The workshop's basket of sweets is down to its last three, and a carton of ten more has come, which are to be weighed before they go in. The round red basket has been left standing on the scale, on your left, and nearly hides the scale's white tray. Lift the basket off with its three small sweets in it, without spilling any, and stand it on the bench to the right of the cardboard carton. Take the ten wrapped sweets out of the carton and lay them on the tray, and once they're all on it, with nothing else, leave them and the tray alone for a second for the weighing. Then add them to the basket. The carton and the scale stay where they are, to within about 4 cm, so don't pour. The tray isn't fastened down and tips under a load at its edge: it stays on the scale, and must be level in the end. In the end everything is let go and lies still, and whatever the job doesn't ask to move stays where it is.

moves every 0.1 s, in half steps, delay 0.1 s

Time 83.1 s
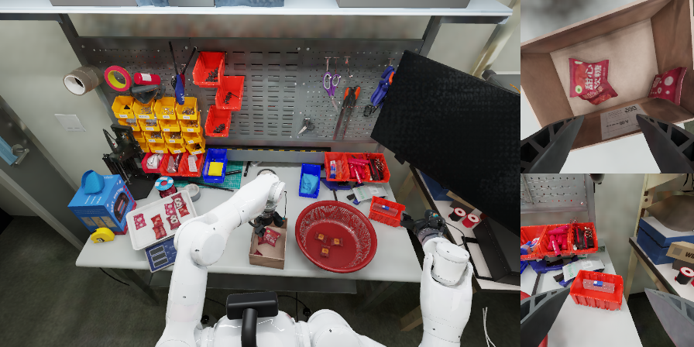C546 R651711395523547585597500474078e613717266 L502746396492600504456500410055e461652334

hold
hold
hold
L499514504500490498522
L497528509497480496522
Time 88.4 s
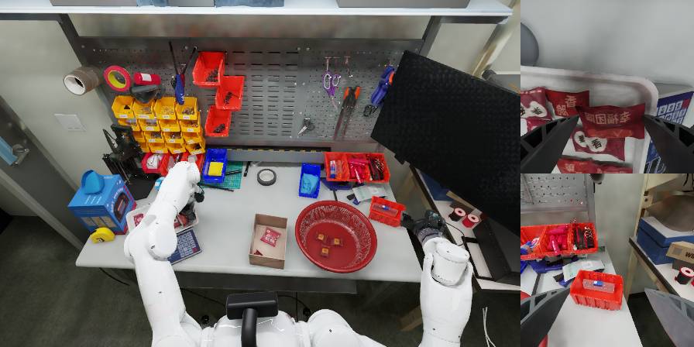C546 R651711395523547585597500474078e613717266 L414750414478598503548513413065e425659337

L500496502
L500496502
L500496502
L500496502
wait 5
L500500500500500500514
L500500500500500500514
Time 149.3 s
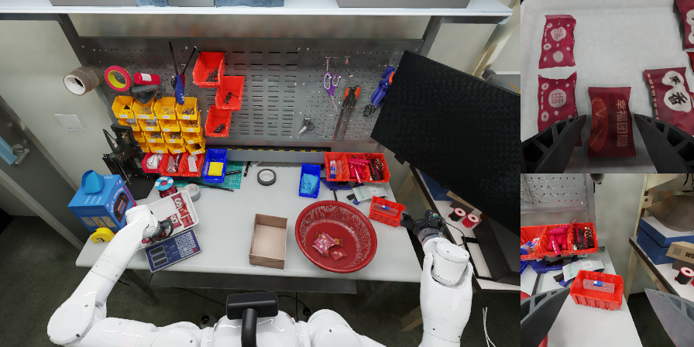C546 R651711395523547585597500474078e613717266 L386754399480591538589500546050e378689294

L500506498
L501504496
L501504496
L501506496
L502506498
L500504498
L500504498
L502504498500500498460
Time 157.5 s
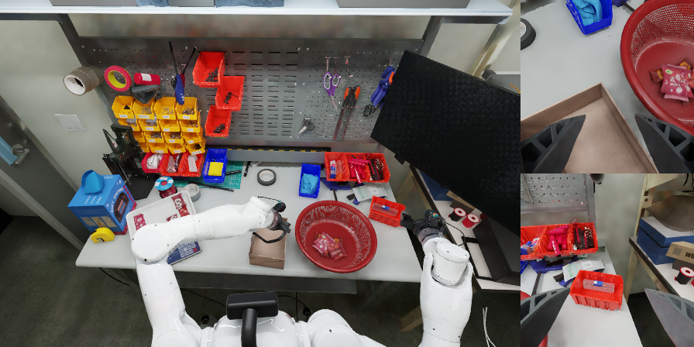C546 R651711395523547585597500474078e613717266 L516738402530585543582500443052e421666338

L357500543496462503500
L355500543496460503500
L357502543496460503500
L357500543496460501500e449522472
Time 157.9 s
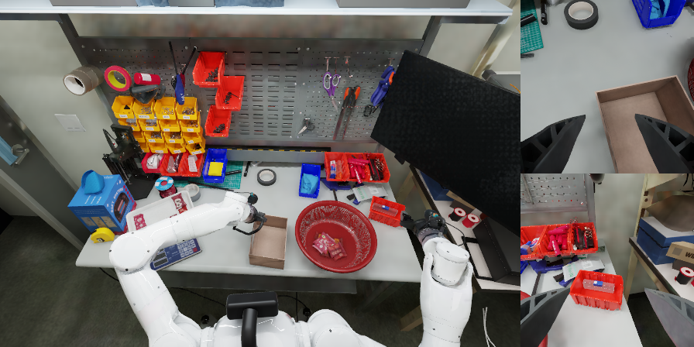C546 R651711395523547585597500474078e613717266 L488738411516587547595500468052e409666332

L355500543496460501500e452526475
L359502542494462499500
L359502540494462499500
L355502541496460501500
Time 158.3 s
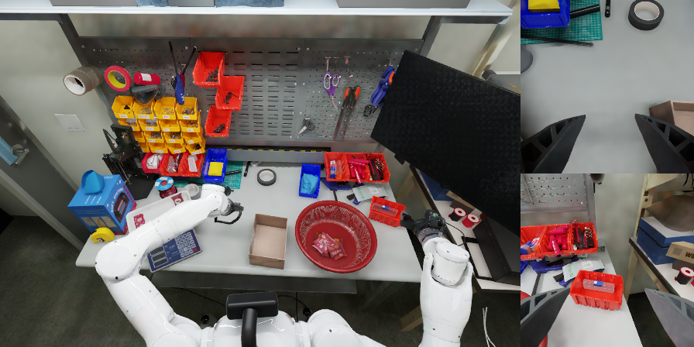C546 R651711395523547585597500474078e613717266 L459737420503588547600500495052e402669327

L355502541496460501500
L357502543494460499500
L355502541494460499500e493526505
L357502541496460499500e496530513
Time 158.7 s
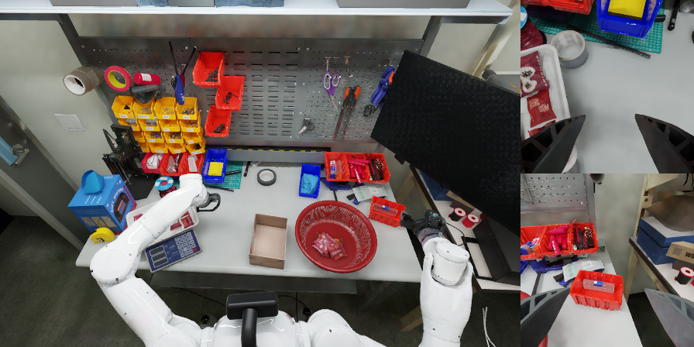C546 R651711395523547585597500474078e613717266 L430736429489589544597501522052e400671326

L364504539495462497500
L384504532496468499500
L403504527496472499500
L430506519496480499500
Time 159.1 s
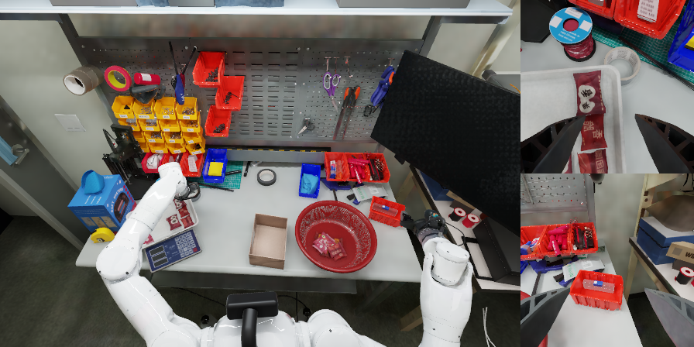C546 R651711395523547585597500474078e613717266 L407736436481590539590500544052e401675329

L447506512498486500500
L476506504498494500500e503514508
L492506499e499512504
L504506499
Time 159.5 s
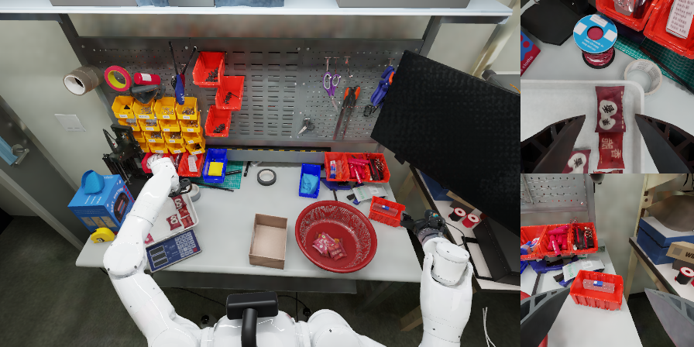C546 R651711395523547585597500474078e613717266 L400736438479591537587500550052e403676332

L500504498
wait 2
L497516505
L493530509
L492552513500498500500
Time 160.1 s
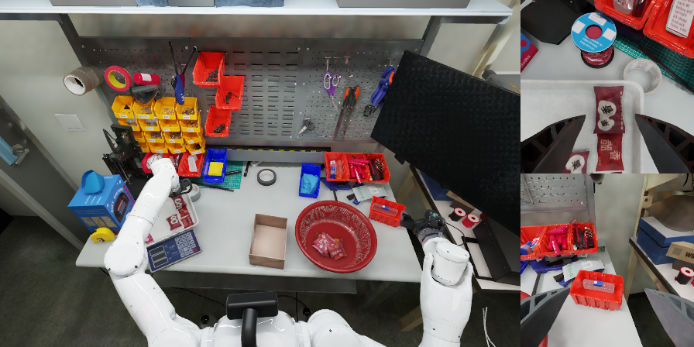C546 R651711395523547585597500474078e613717266 L400739439479591537587500550052e403678333

L490566514500496500500
L493570507
L496564501
L500548498
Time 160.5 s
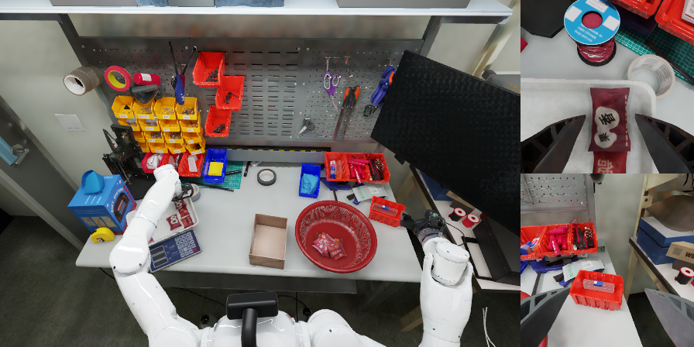C546 R651711395523547585597500474078e613717266 L398750441478590537586500551052e403682334

L499536496
L500518498
L500508498
L498504498
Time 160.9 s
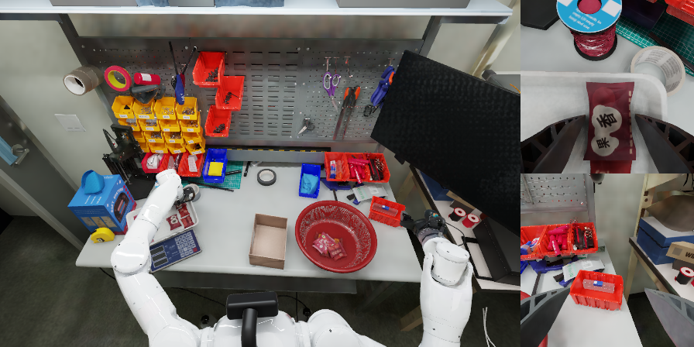C546 R651711395523547585597500474078e613717266 L398754441478591537586500551052e403684334

L498504498
L500504498
L500504498
L500504498
L500504498
L500502498498500500460
L500502498498500500460
L500502498500500500460
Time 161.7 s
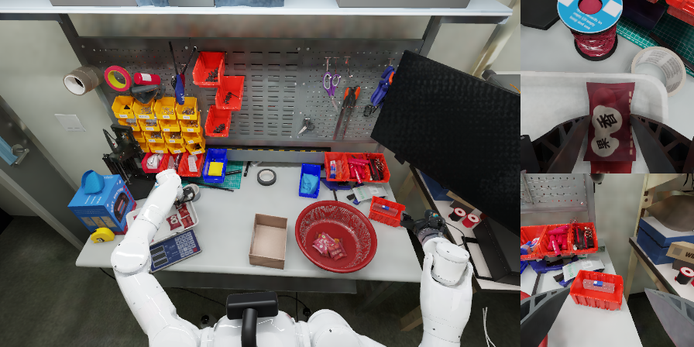C546 R651711395523547585597500474078e613717266 L398754441478591536586500551039e403684334

L500502498500500500461
L500502498500500500462
L500502498498500500462
hold
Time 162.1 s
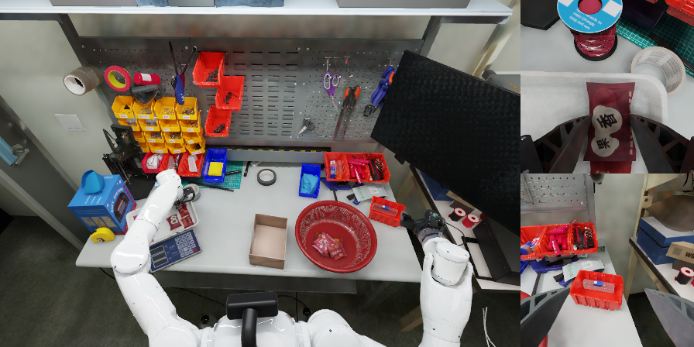C546 R651711395523547585597500474078e613717266 L398754441478590537586500551039e403683334

L502482498502500502490
L503462495
L517428493508504501490
L531406491512506502490
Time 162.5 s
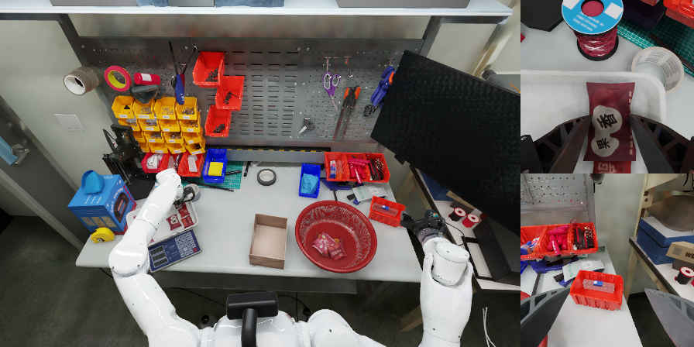C546 R651711395523547585597500474078e613717266 L399749439477590538586501551039e401681332

L572412481514516502490
L605428469512524502490
L630460461508530501490
L638480462506532501490e491506491
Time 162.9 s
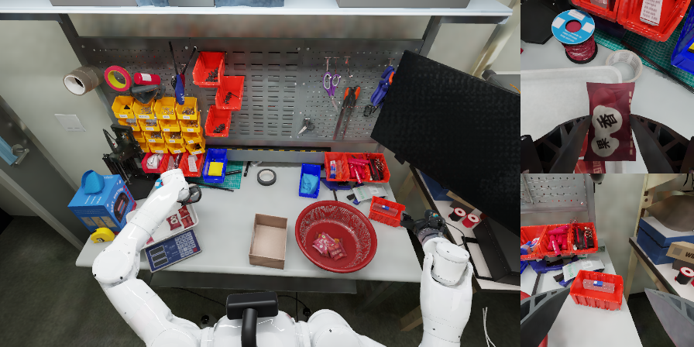C546 R651711395523547585597500474078e613717266 L417737433482586547592499538039e397677327

L641494458502534502490e496510501
L643496459502534500490
L641496458504532499490
L643496457504534499490
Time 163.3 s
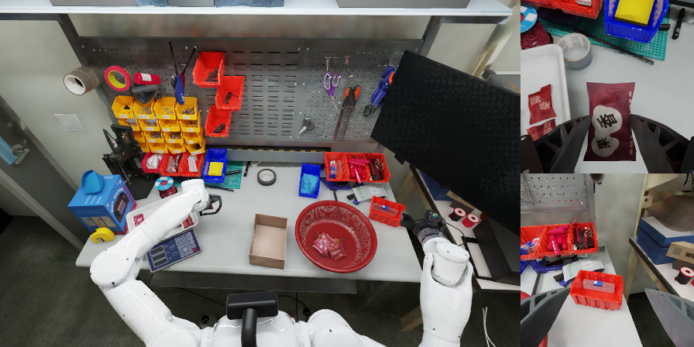C546 R651711395523547585597500474078e613717266 L445738424492586551599499517039e397677327

L645494457504534499490
L643494459504534499490
L645494459504534499490
L643494457504532499490
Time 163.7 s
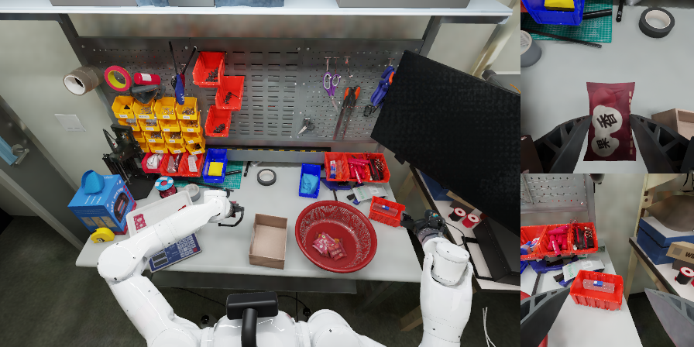C546 R651711395523547585597500474078e613717266 L473738416505585552600499493039e403676332

L643496457502532500490e551506543
L643498457502534500490e555512544
L645498455504534499490
L645498455504534499490
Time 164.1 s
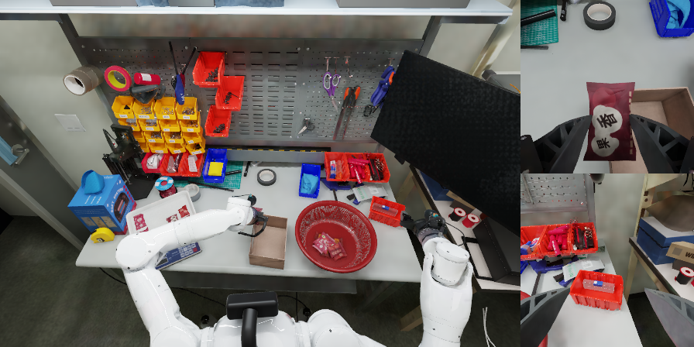C546 R651711395523547585597500474078e613717266 L500739407516584551596499471039e414676339

L645498455504534499490
L641498458502532500490
L643496455502532498490e584516533
L643496457504532497490e588522529
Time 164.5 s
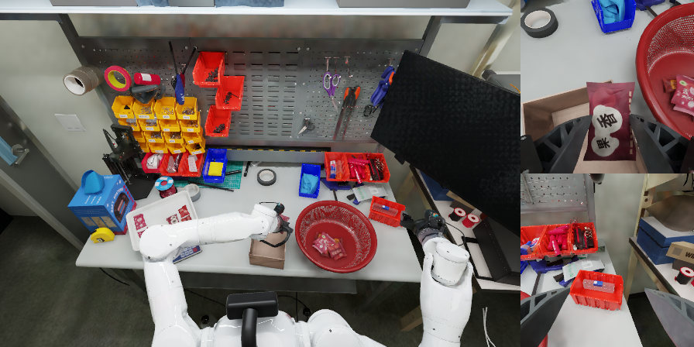C546 R651711395523547585597500474078e613717266 L528739398528583548586500450039e429677346

L643500455502532498490
L643502455502532498490
L636512463502530498490
L630524465502528498490
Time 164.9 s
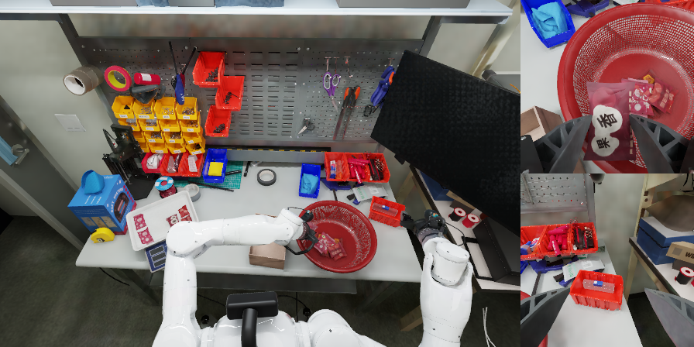C546 R651711395523547585597500474078e613717266 L556741389539582541573500431039e447681350

L602556482500520498490
L578582496500512500490
L546594509
L530590511
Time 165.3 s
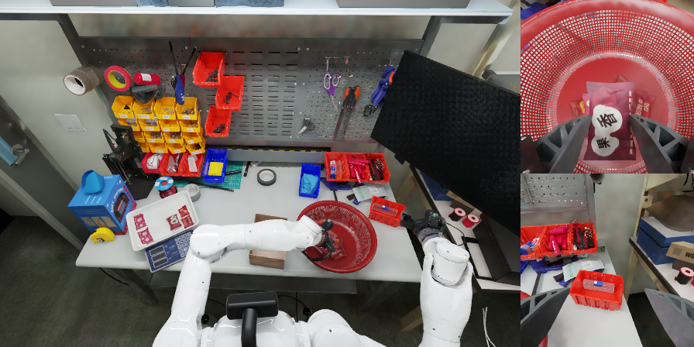C546 R651711395523547585597500474078e613717266 L573755387543582538565500424039e460688350

L514568512
L507550505
L504520501
L502504500
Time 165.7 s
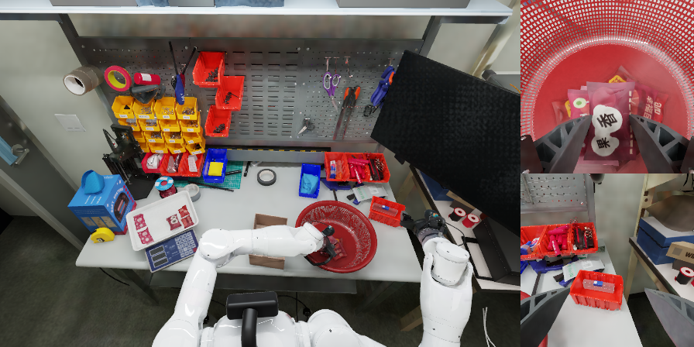C546 R651711395523547585597500474078e613717266 L574766389543582537565500424039e463694350

L502496502
L502496502
L502496502
L502496502
L502496502
L502496502
L502496502
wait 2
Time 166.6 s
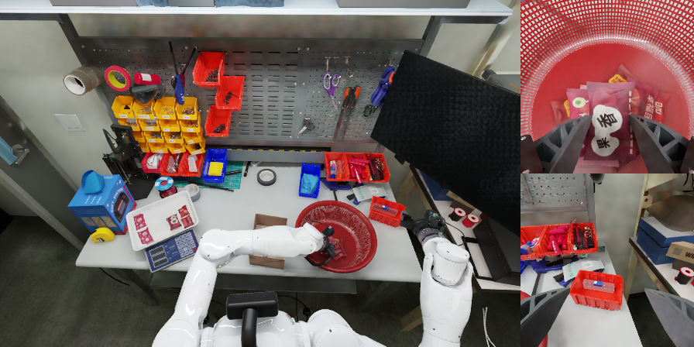C546 R651711395523547585597500474078e613717266 L575765389543582537565500424039e463694350

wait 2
L500500500500500500516
L500500500500500500516
L495480497500500498514
L491462493
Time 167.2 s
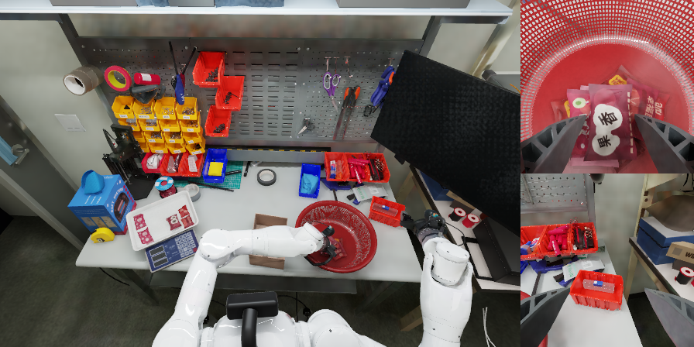C546 R651711395523547585597500474078e613717266 L575764389544582537565500424053e462693350

L478434491503498495500
L466416487505496495500
L435406486505492495500
L409404488504486497500
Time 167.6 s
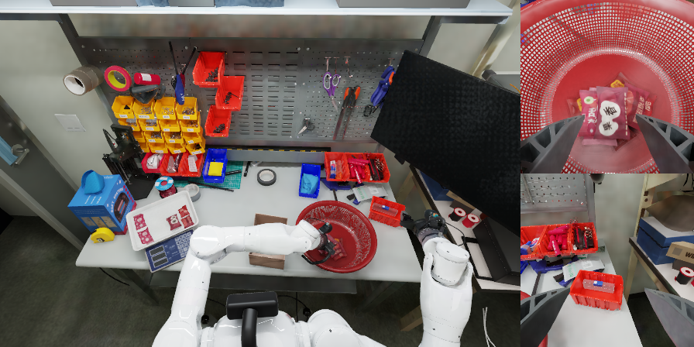C546 R651711395523547585597500474078e613717266 L567749386544580540568499427053e453688350

L380430497502478500500
L368452500502474500500e397490492
L357480502498472502500e397502486
L358492500496472503500
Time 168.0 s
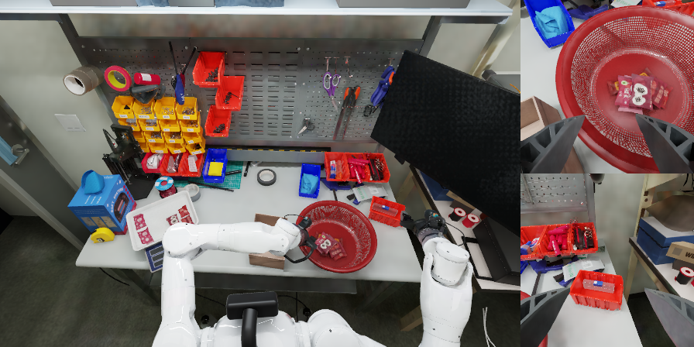C546 R651711395523547585597500474078e613717266 L541739386536580548580500440053e434683348

L355498505496472503500
L355498505496470503500
L353498507496470503500
L355496505496470503500e406482440
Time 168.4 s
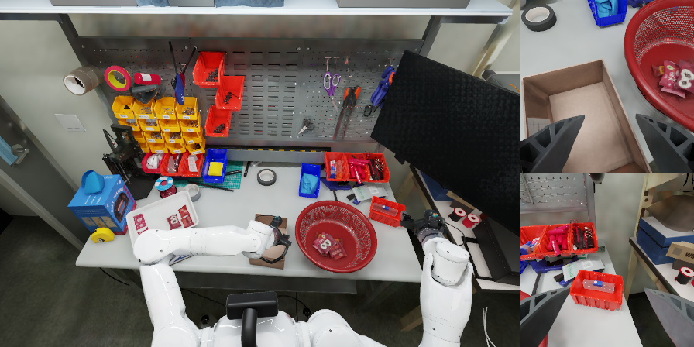C546 R651711395523547585597500474078e613717266 L512739387524582551591500458053e415682341

L353496505496468501500e408480431
L351498507496468503500
L351500505496468503500
L353500503494470503500
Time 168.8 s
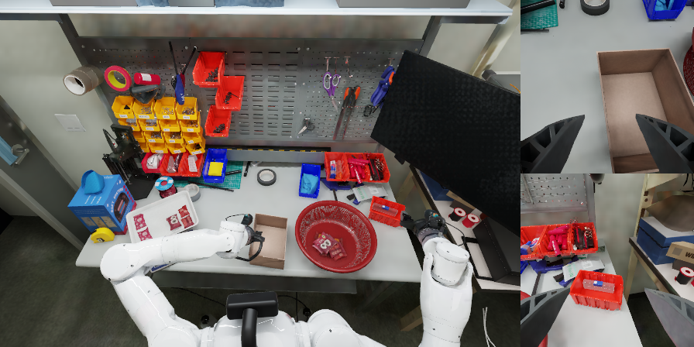C546 R651711395523547585597500474078e613717266 L483738388511584553598500480053e398680328

L353500503494470501500
L351500505496468501500e439504410
L351502503494468501500e450506411
L352500501494470501500
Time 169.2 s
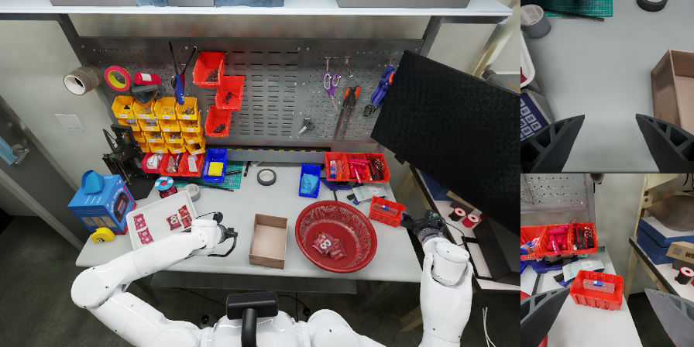C546 R651711395523547585597500474078e613717266 L454738389500586551600500500053e386683312

L351498503496468499500
L353500503494466499500
L353500503494468499500
L355500503494468499500
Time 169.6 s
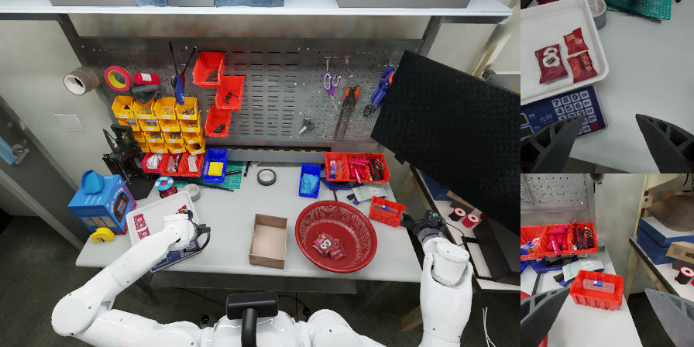C546 R651711395523547585597500474078e613717266 L425737390489588547598500522053e380686298

L350502501495466497500
L352502501495468497500
L354502501493468497500
L361502502493470497500
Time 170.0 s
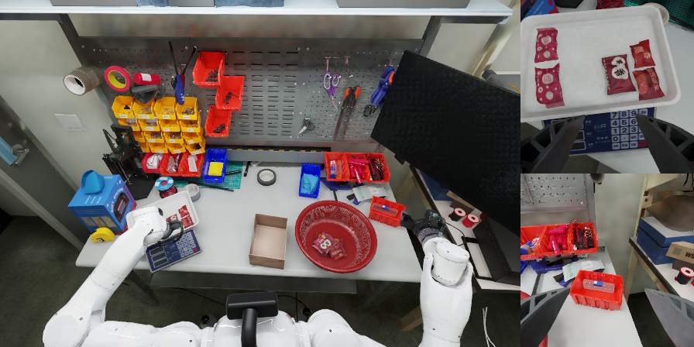C546 R651711395523547585597500474078e613717266 L396736391481589541591500543053e378689291

L381502500496474499500
L396504498496476499500
L427506497496484499500
L447504498498488498500
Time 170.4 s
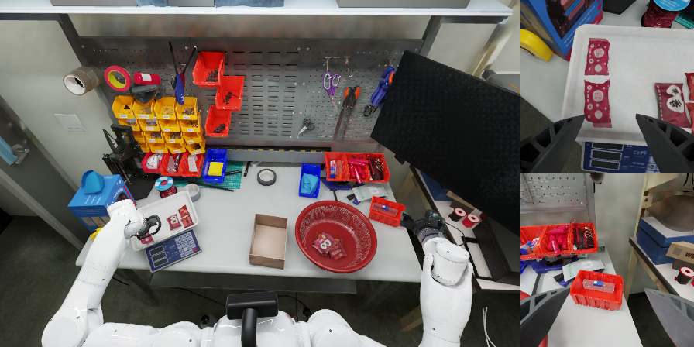C546 R651711395523547585597500474078e613717266 L375736391476590535583500556053e377690290

L476504500
L492504499
L502506498
L502506498
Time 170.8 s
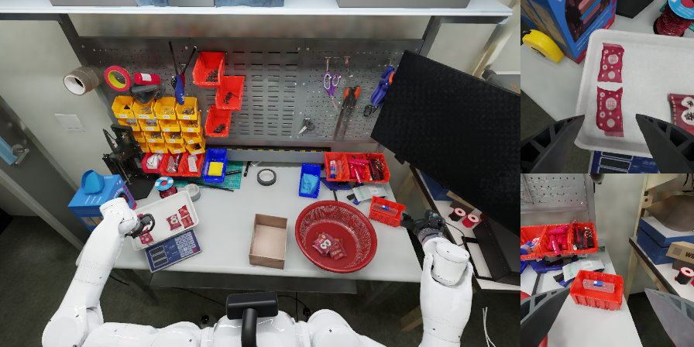C546 R651711395523547585597500474078e613717266 L372736391475591535581500558053e377690290

L500504498
hold
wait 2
L496516503
L493530507
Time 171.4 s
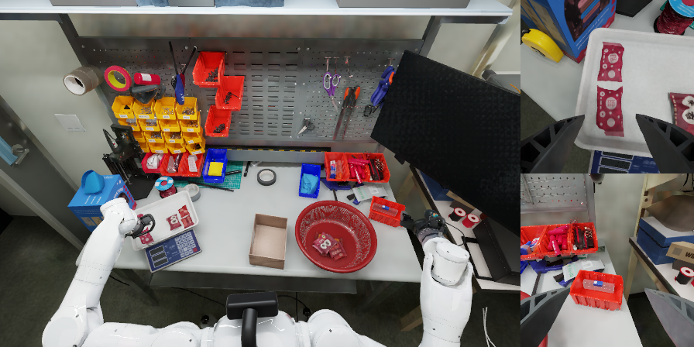C546 R651711395523547585597500474078e613717266 L372737392475590535581500558053e377690290

L489550510
L486562512
L489568506
L494564499
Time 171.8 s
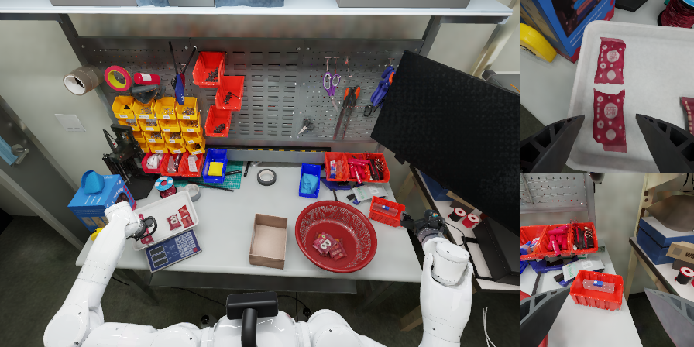C546 R651711395523547585597500474078e613717266 L370748395475590535581500558053e377691290

L497548496
L501534496
L502516498
L502506498
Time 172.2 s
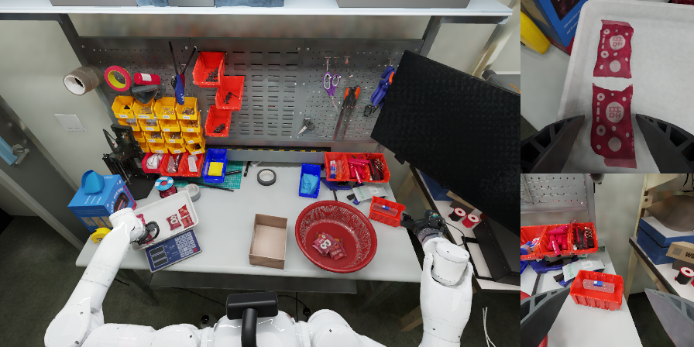C546 R651711395523547585597500474078e613717266 L369754394475590535581500558053e377692289

L502506498
L502506498
L502506498
L502506498
L502506498
L502506498
L502504498498502500460
L502502498498502500460
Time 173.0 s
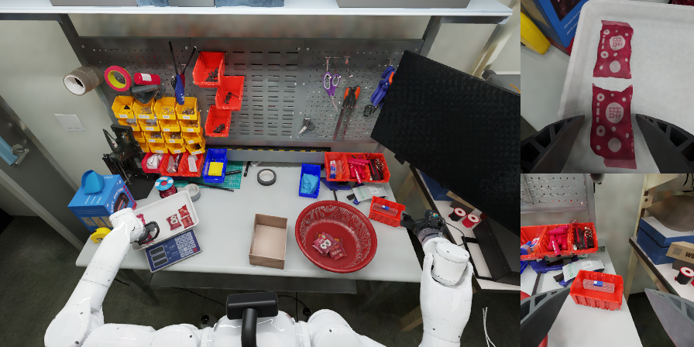C546 R651711395523547585597500474078e613717266 L370754395475590535582500558041e377692289

L500502498498500500460
L497502496498500500463
L498502498500500500464
L498502498500498500464
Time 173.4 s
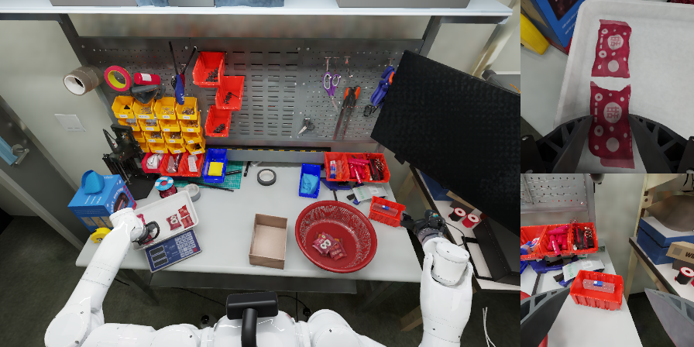C546 R651711395523547585597500474078e613717266 L370754395476591535582500557037e377692290

L497504496
L499504496
hold
hold
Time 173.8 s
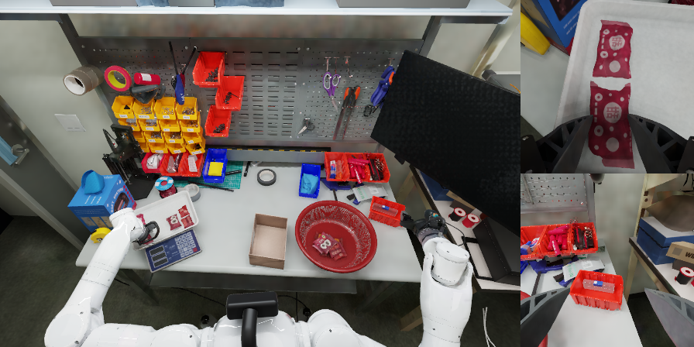C546 R651711395523547585597500474078e613717266 L370754394475591535581500558037e377692289

L502482498500500502490
L503462495503500504490
L520430501509506505490
L533406503513508506490
L572410507513518508490
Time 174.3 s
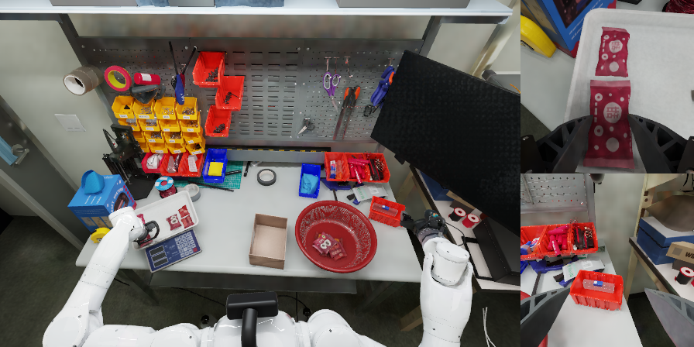C546 R651711395523547585597500474078e613717266 L373745392473589537583502556037e377692288

L605424510511528508490
L634456513507536507490
L642478516505538507490
L650490513503538506490
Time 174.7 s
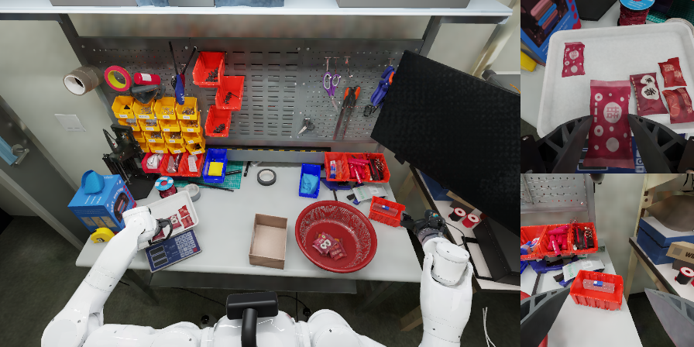C546 R651711395523547585597500474078e613717266 L396736394478586546593505537037e378690291

L650490513505538505490
L648490515505540505490
L648492513505540505490
L648492513505538505490
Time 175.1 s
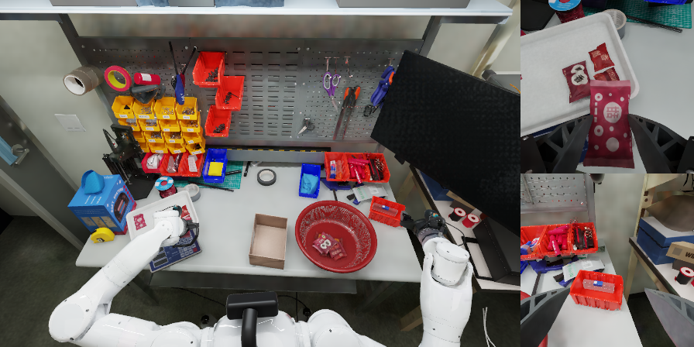C546 R651711395523547585597500474078e613717266 L425736396488585552599507511037e380686301

L648494511505538505490
L650494511507540505490
L650494511507540505490
L650494511505538503490e552464573
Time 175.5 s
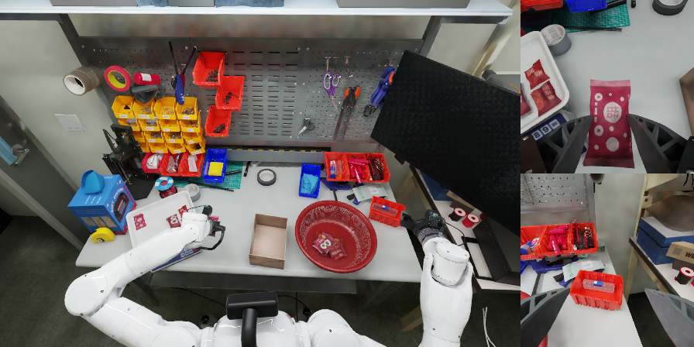C546 R651711395523547585597500474078e613717266 L454736398499583556598512485037e387682314

L650494511505538503490e560466574
L644492512507538505490
L647494509507538503490
L649494509506538501490
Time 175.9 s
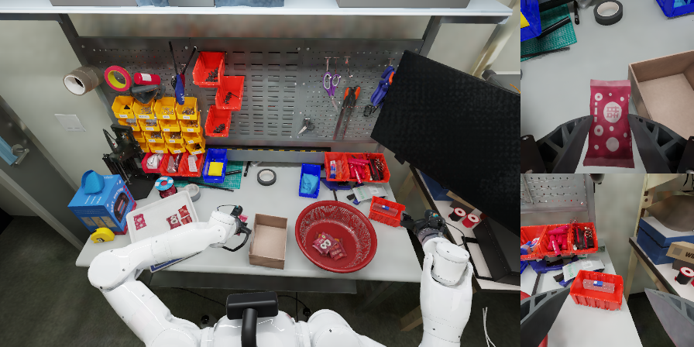C546 R651711395523547585597500474078e613717266 L484736400512581557590515460037e400677329

L649494509506538501490
L649494509508538501490
L649494509508538501490
L649496505506538501490
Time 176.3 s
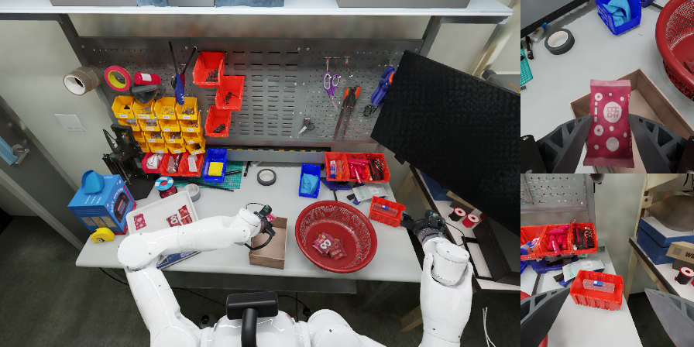C546 R651711395523547585597500474078e613717266 L513736402526579556576519438037e416678341

L649496505504536499490
L651496507504536499490
L649494507506536497490e599492523
L649498505506536497490e599486513
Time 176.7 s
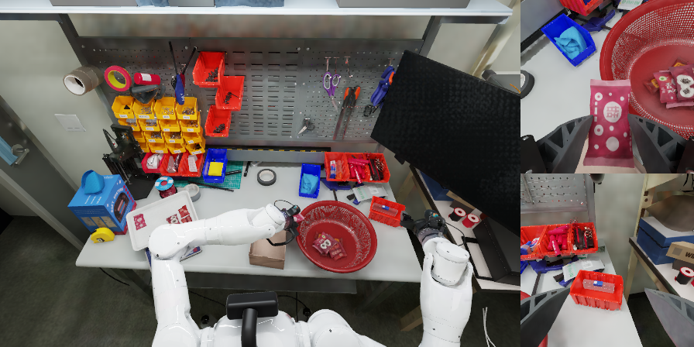C546 R651711395523547585597500474078e613717266 L543737402541577549557521420037e435681348

L640500513508534499490
L629524512506530499490
L619546512504526499490
L585576515502516500490e582518495
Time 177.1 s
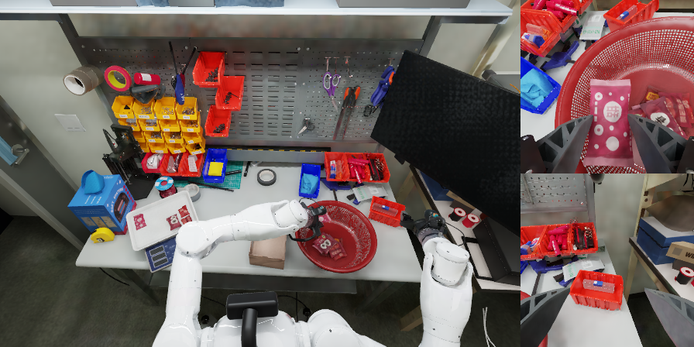C546 R651711395523547585597500474078e613717266 L569741405552574542537525411037e453682350

L555594518502508500490e562532496
L527598518
L522592511
L515568506
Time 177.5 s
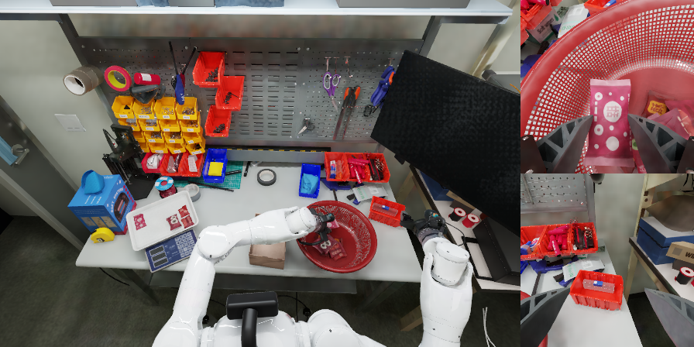C546 R651711395523547585597500474078e613717266 L577760408553574541534526410037e463688349

L508548501
L506518499
L506502499
L506494501
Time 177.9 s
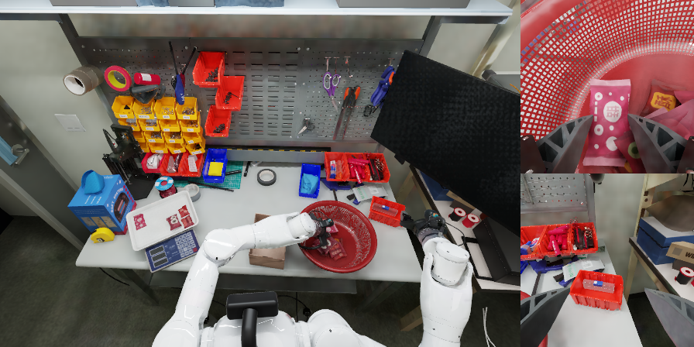C546 R651711395523547585597500474078e613717266 L577767408553575541534526409037e466693349

L506494501
L504494499
L504494499
L504494499
L504494501
L502496500
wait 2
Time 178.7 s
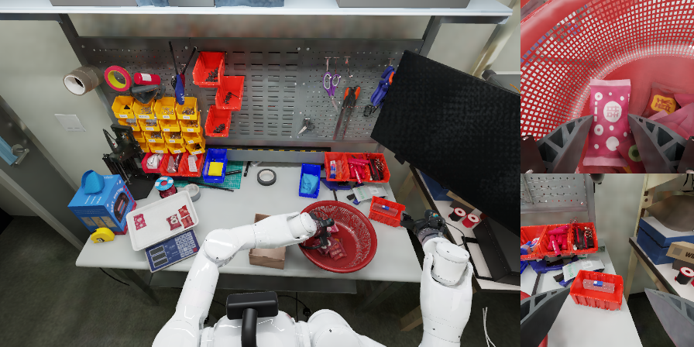C546 R651711395523547585597500474078e613717266 L578766408553574541534526409037e466692349

hold
hold
L500500502500500500516
L500500500500500500516
L495480497500500500513
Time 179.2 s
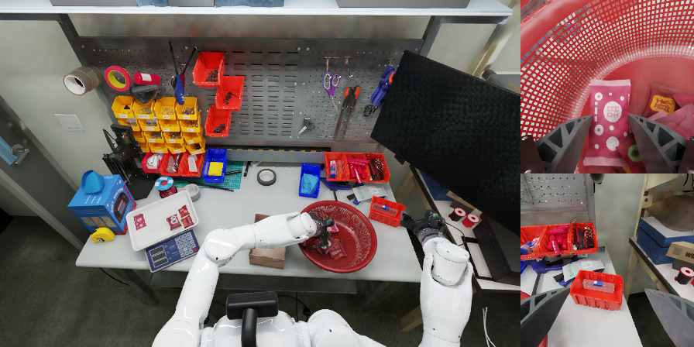C546 R651711395523547585597500474078e613717266 L578766408553574541534526410049e465691349

L489460492
L476432490500498500500
L464416487500496500500
L435404486498488500500
